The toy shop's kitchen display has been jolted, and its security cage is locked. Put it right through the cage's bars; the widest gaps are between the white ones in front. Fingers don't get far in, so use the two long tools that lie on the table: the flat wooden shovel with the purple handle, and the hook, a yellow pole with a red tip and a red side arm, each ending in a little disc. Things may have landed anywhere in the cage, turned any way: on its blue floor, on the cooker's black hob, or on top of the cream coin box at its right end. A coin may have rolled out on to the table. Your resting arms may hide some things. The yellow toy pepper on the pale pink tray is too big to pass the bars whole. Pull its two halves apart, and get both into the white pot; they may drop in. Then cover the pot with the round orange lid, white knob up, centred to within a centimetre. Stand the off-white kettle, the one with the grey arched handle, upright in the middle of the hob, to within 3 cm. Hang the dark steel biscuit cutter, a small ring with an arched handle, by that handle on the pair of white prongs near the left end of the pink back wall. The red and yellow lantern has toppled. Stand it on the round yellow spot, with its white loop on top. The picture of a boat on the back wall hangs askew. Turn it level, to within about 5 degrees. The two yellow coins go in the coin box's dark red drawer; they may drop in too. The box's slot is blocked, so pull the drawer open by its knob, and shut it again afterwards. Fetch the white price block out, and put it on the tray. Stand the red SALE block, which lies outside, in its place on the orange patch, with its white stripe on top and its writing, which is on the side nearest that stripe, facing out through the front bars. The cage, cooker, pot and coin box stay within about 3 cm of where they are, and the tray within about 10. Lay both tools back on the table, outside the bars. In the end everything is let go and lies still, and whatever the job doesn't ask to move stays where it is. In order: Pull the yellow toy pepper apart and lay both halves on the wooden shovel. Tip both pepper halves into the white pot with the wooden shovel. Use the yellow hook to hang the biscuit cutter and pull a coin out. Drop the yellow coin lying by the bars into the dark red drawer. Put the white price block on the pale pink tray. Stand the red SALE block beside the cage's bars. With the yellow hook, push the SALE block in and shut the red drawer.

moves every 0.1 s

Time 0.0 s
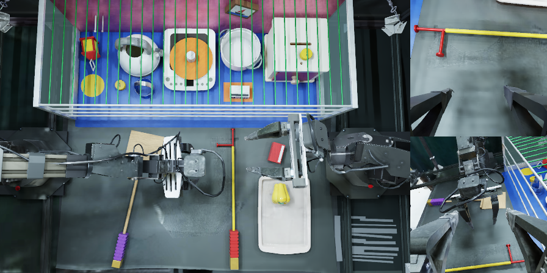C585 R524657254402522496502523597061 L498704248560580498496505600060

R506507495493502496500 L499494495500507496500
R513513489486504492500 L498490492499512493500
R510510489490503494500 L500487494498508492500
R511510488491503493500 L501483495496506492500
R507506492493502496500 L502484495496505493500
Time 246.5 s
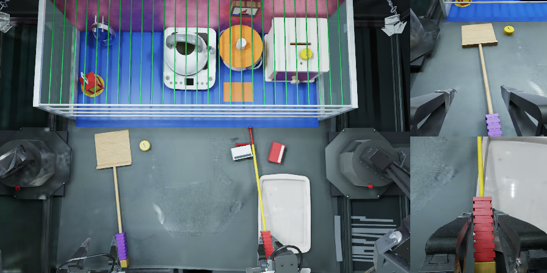C585 R545703199492574567599502510023 L438689203496558581400498497053

R495480503502503500490
R494478503502504501490
R495485504503509501490
R496492505504513500490
R497495507505516499490
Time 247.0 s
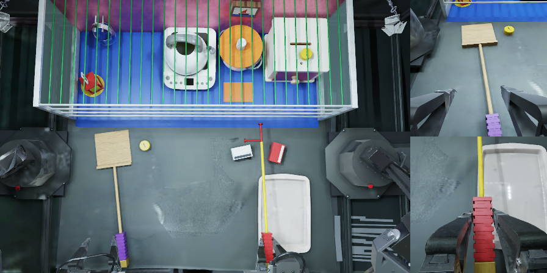C585 R544695200499571571600502499023 L438689203496558581400498497053

R497498510505517499490
R500499522503513500490
R503500533501508500490
R504500530501504500490
R503499532500503502490
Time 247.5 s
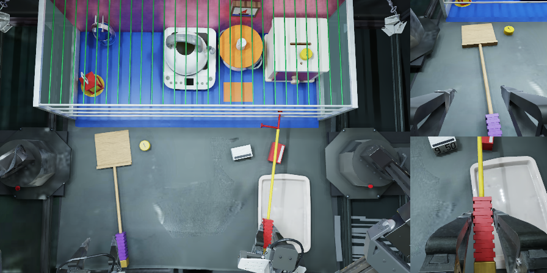C585 R544695210510568572599501485023 L438689203496558581400498497053

R505500536499503502490
R504500528499502502490
R502499528499502503490
R503498530498502504490
R504497532497501504490
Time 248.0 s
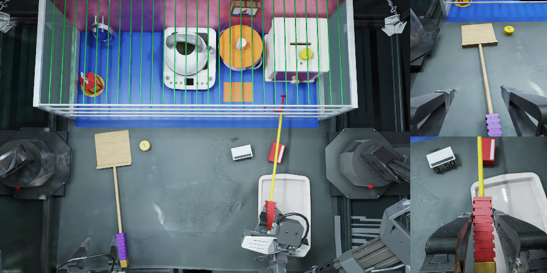C585 R546693222509571570598504483023 L438689203496558581400498497053

R503496530498501504490
R503498526499501503490
R503499517
R502500514499500501490
R502500513499500502490
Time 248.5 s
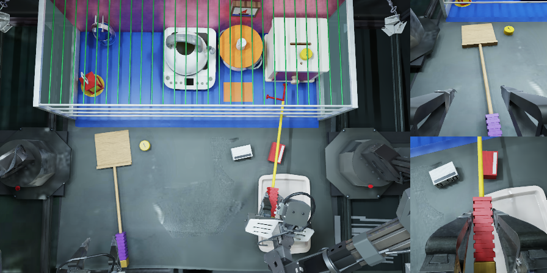C585 R547691230506574567598509482023 L438689203496558581400498497053

R502500513
R502500512
R502501511500500500490
R501501512
R501501511500500501490
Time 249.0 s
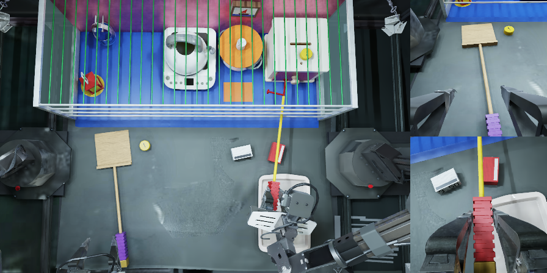C585 R547690234505575566598510481023 L438689203496558581400498497053

R501502507
R501503504
R500503503
R500503503
R501504503
R501504503
R501504503
R501503502
R501503502
R500503503
R501503502
R501503502
R501503502
R501503502
R501503502
R500503502
R500503502
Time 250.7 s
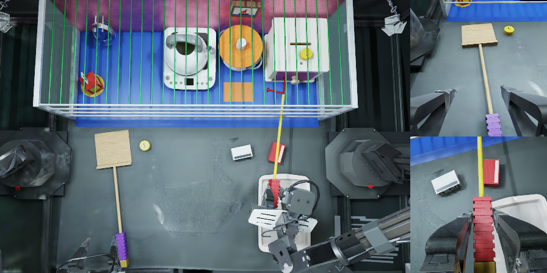C585 R547690235504575566598511482023 L438689203496558581400498497053

R500502501
R500502501
R500502501
R500502501
R500502501
R500502501
R500502501
R500502501
R500502501
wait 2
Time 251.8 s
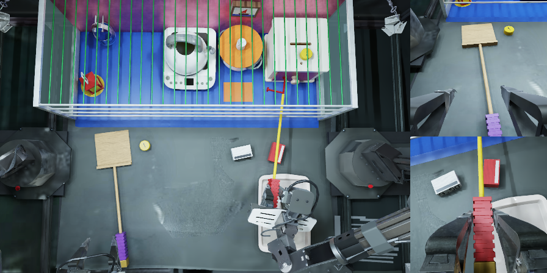C585 R547691235504575567598511482023 L438689203496558581400498497053

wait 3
R504501501
R508501501501499500490
R511501501
R511499500
R511496498
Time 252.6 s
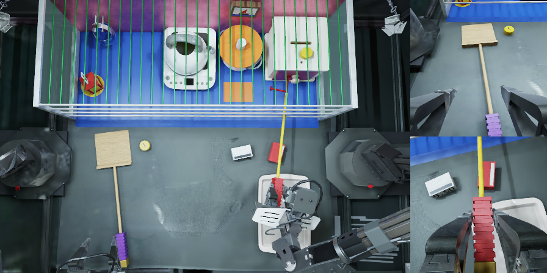C585 R551692236504573568598510482023 L438689203496558581400498497053

R510495495
R506492490498500500490
R504490486496501501490
R502485482494501502490
R501482478493500502490
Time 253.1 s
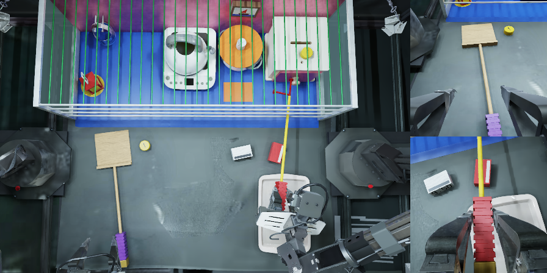C585 R552689232504575566598511482023 L438689203496558581400498497053

R502480476492500501490
R502480476492500501490
R502487475494500501490
R503494474497500500490
R502502471500500499490
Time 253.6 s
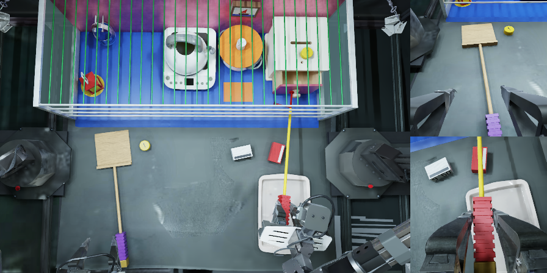C585 R552685225503579561598510481023 L438689203496558581400498497053

R502510470503500499490
R502514472505500499490
R502514475505500499490
R501512478504501499490
R501506484
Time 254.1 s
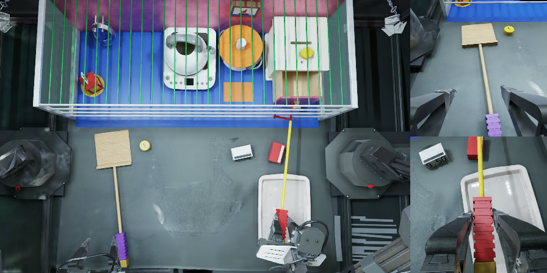C585 R552691215505573568598510482023 L438689203496558581400498497053

R502505486501500500490
R502505487501500500490
R502505487
R502504487501500500490
R502504487
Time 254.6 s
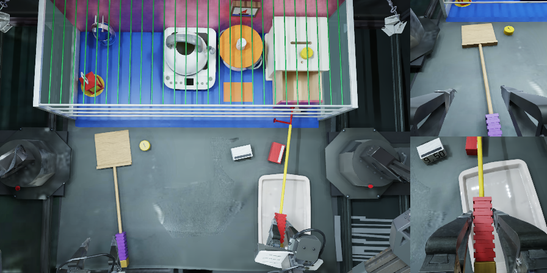C585 R552694212505571570598510483023 L438689203496558581400498497053

R502503487
R502499491
R502496494498501501490
R502496495
R502496495
R502496495
R502496495
R502496495
R502496495
R502496495
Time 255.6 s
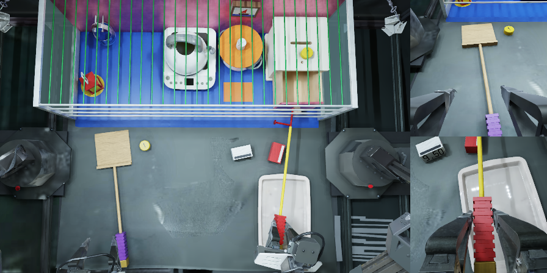C585 R552695211506570571598510482023 L438689203496558581400498497053

R501496495
R501496496
R500497497
R501497497
R501497497
R500497497
R500497497
R501497497
R500498497
R500498497
R500498497
R501498498
R501498498
R501499498
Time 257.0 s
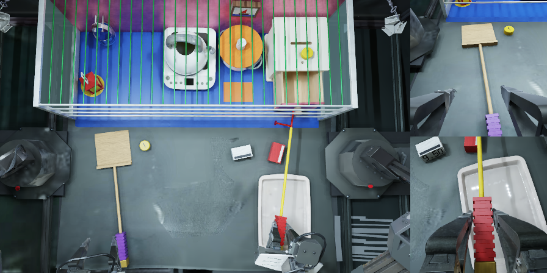C585 R552694211506571570598510482023 L438689203496558581400498497053

R501499498
R501499498
R501499498
R501499498
R500499498
R501500498
R501500498
R501500498
R501500498
R492498498500500498490
R483497498499500497490
R480498493500500495490
R480500491502500494490
R485499481503499494490
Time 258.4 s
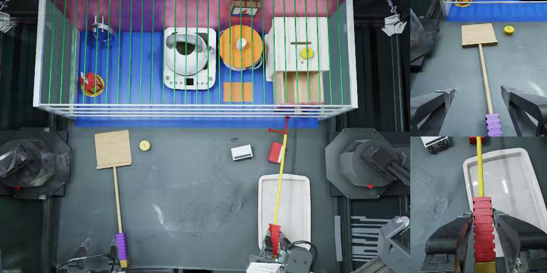C585 R547692205509573568598506481023 L438689203496558581400498497053

R491498473504498494490
R501491480506498495490
R511484489507498496490
R516484507508498497490
R517488521509499497490
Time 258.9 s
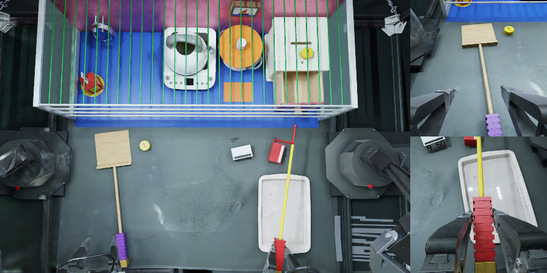C585 R550687199513567573598501482023 L438689203496558581400498497053

R513494535507500498490
R509499543506500499490
R504501535504500500490
R503503537504500500490
R505504541504500500490
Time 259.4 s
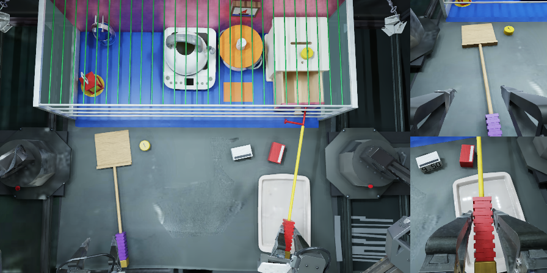C585 R556687211513564576598501482023 L438689203496558581400498497053

R503503533503500500490
R504503535504500499490
R506504540504499499490
R504504533504499499490
R504504536504499499490
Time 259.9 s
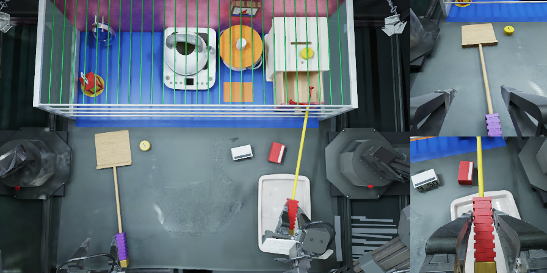C585 R558688224513562577598502481023 L438689203496558581400498497053

R507505541504499498490
R505504534504499498490
R505503536504499498490
R507503541504499498490
R506502535503499498490
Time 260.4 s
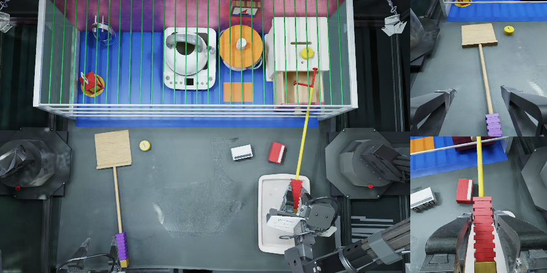C585 R561688237513561578598503481023 L438689203496558581400498497053

R505501537502499498490
R506499542502498498490
R505499535502499498490
R504499533502499498490
R505500532502498497490
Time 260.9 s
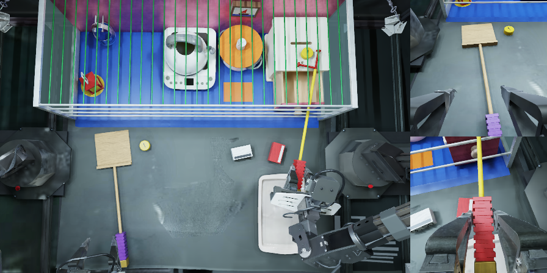C585 R564687248513562577598504481023 L438689203496558581400498497053

R504500532502498497490
R504500527503499497490
R503500523503499497490
R503500521503499497490
R503500520503499497490
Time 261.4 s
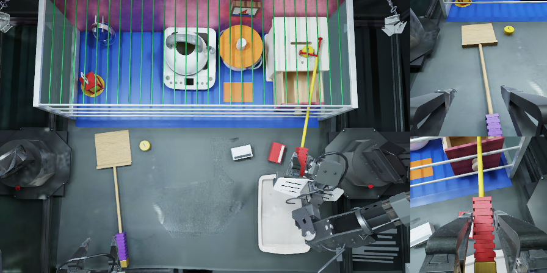C585 R565686256512563577598504481023 L438689203496558581400498497053

R503500518503498497490
R503501516503498496490
R503501516503498496490
R502501517502499497490
R502501514503499497490
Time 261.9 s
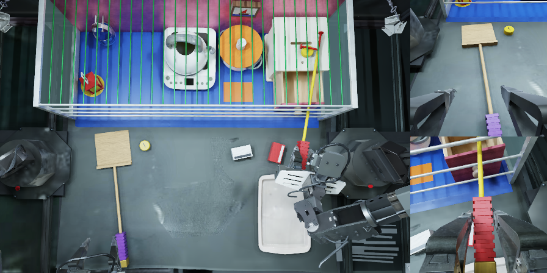C585 R565685260512564576598504481023 L438689203496558581400498497053

R501502511503499496490
R501503509504498496490
R501503509503499496490
R502504508503499496490
R502504508503498496490
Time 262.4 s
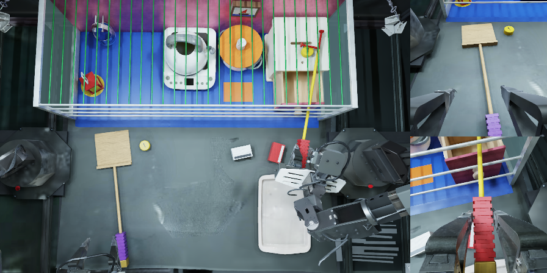C585 R565685260512564576598504481023 L438689203496558581400498497053

R501503508503498496490
R501503508503499496490
R501503508503499496490
R501503508503499496490
R501503507503499496490
R501503507503498496490
R502503506503499497490
R501502506503499497490
R501502505503499497490
R501503505503499497490
R501503505503499497490
R501502505502499497490
R501502505502499497490
R501502505503499497490
R501502505503499497490
R501502505502499497490
R501503505502499497490
R504502510502499497490
R506503515502499496490
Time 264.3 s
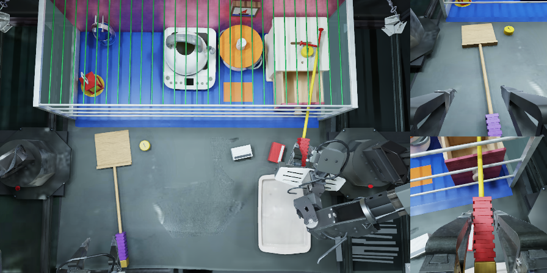C585 R566685262513563577598503482023 L438689203496558581400498497053

R505503513501499497490
R503503509499499498490
R501502505498499498490
R501503503497500498490
R499503498
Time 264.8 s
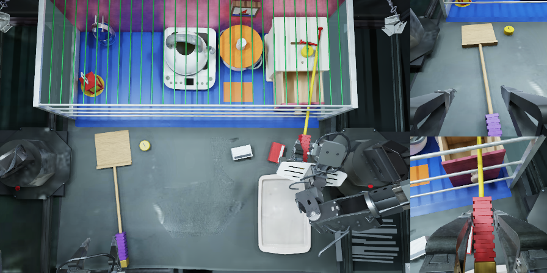C585 R567686263513566574598501481023 L438689203496558581400498497053

R496503492500499498490
R495502487
R495501483502498498490
R495501482
R496500483
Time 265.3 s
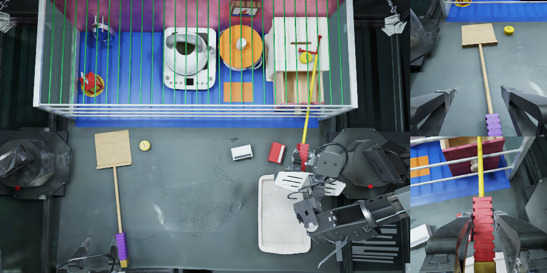C585 R565686257513567574598501482023 L438689203496558581400498497053

R495500484
R496500484501500499490
R496500484
R496500485
R496501488
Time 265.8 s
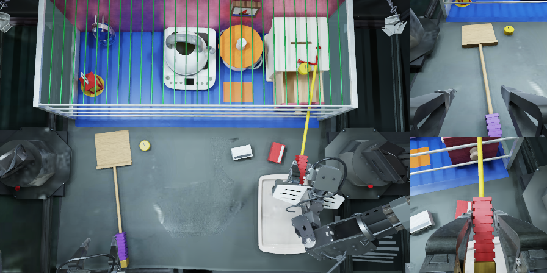C585 R564685250514567573598501481023 L438689203496558581400498497053

R497501491
R497501492
R497501493
R497501492
R498501494
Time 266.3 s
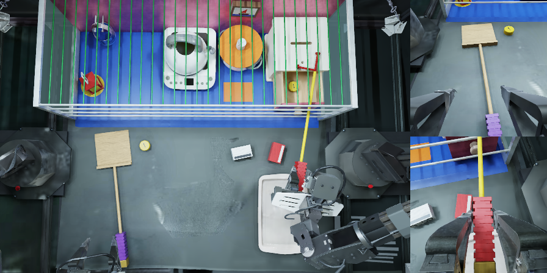C585 R563685246514567573598500481023 L438689203496558581400498497053

R498500498500499500490
R498499501
R497498501
R498499502
R498499502
R498500502
R498500502
R498500502
R498500502
R498500502
R498500502
R498500502
R498500502
R498500502
R498500502
R498500501
R498500502
R498500502
R498500502
R498500493502499499490
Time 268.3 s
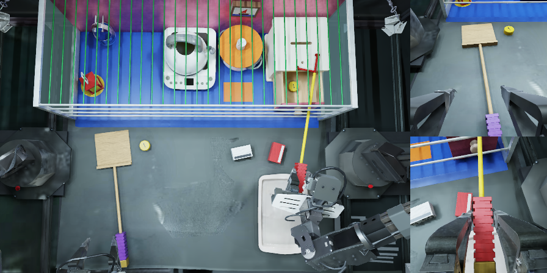C585 R563685245513568572598501481023 L438689203496558581400498497053

R497499483504499498490
R496500471504498498490
R495500463503498499490
R494500460501497499490
R494501459
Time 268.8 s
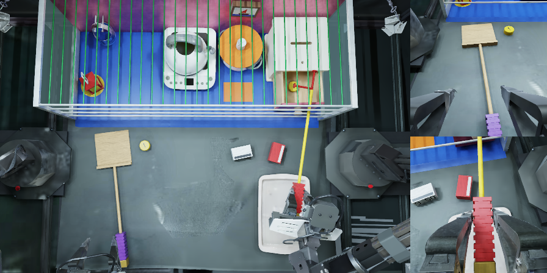C585 R561684231512566574599500483023 L438689203496558581400498497053

R495501468
R495501467501498500490
R494501464
R495501470
R496501469
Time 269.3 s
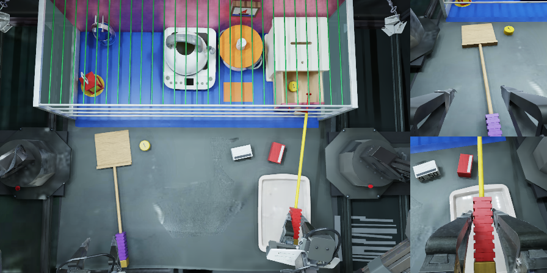C585 R559684217511566574599500485023 L438689203496558581400498497053

R495501465501498499490
R495501471
R495501470501497500490
R493502466500497500490
R494502470500497500490
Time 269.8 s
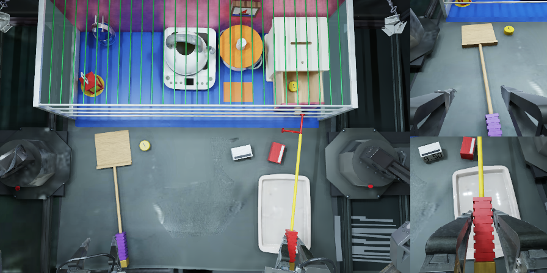C585 R556685203509566574599500488023 L438689203496558581400498497053

R490508480501492500490
R485514488501488500490
R480519495501485500490
R480520499501484500490
R479520503502483500490
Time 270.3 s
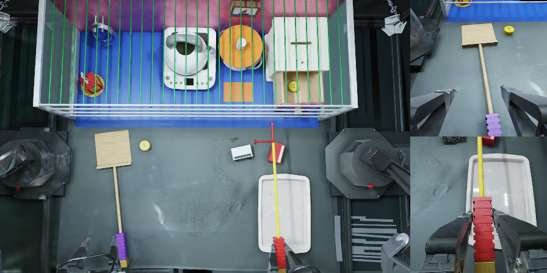C585 R550690198497567574600500503023 L438689203496558581400498497053

R480521505502483499490
R479520508502483499490
R478520510502484500490
R476521511502486500490
R473523513502488500490
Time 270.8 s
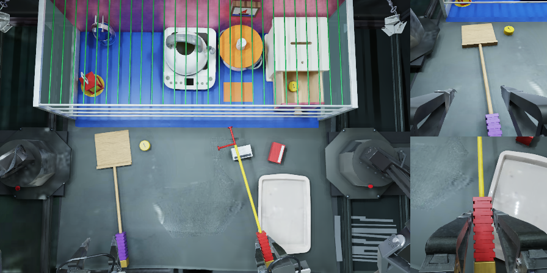C585 R540699200479566572596500528023 L438689203496558581400498497053

R468525511502492500490
R466524507502495500490
R471520504
R475517502
R479516501
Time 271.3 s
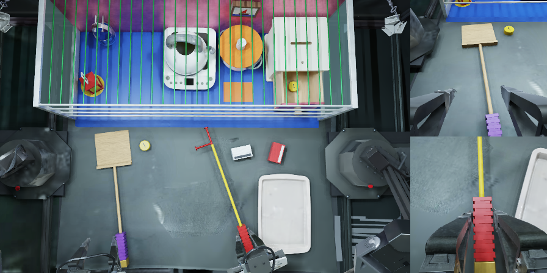C585 R529709202475565571594499533023 L438689203496558581400498497053

R483512501
R489511502
R494511503
R496511502
R496509502
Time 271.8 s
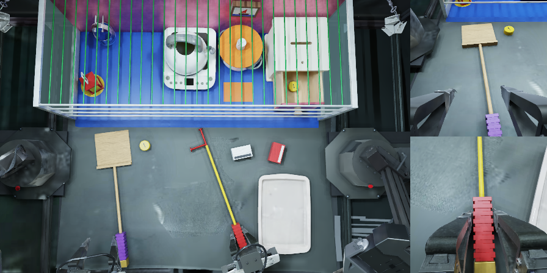C585 R526714202475565571594499534023 L438689203496558581400498497053

R496507503
R497503501499500501490
R497499498498500502490
R498500498
R498500499
